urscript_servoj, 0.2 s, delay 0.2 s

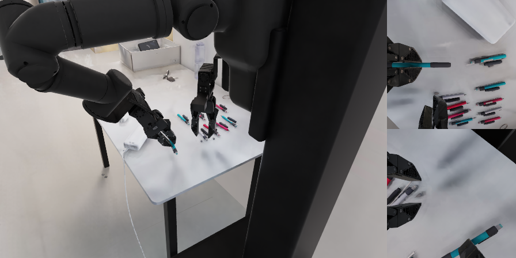R joints -53 -19 106 -123 46 66 88, 212 41 42, 0 1 -100, 71 71 1, 44. L joints -19 88 -68 -134 103 20 16, 204 179 58, 18 -52 -83, -18 -85 50, 11. Camera -522 504 617, 73 -42 -54, -49 -87 1
servoj([-0.9266, -0.3229, 1.8529, -2.1453, 0.8088, 1.1601, 1.5287]) # right
rq_move(152) # right
servoj([-0.3315, 1.5295, -1.1875, -2.3357, 1.7959, 0.3504, 0.2793]) # left
rq_move(230) # left

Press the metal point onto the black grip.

servoj([-0.9099, -0.3245, 1.8551, -2.1103, 0.7868, 1.1014, 1.4861]) # right
rq_move(213) # right
rq_move(255) # left
